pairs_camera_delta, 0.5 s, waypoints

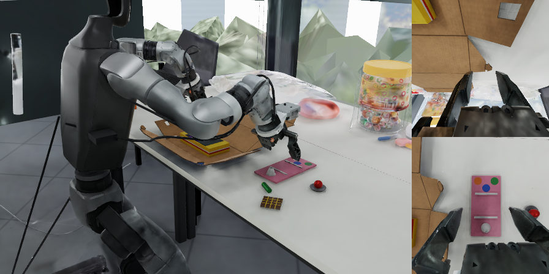R 191 38 1048, 42 64 64, 64 29 -71, 85. L -12 -97 1352, 37 75 56, -57 -29 77, 41. Camera 479, -1 -93 -37

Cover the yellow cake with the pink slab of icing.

R: position x=+13 y=+38 z=+19 rotation rx=+0.0 ry=+2.1 rz=-0.4 grip=+1 | L: position x=+1 y=-1 z=+4 rotation rx=+0.6 ry=+0.0 rz=-0.5 grip=+1
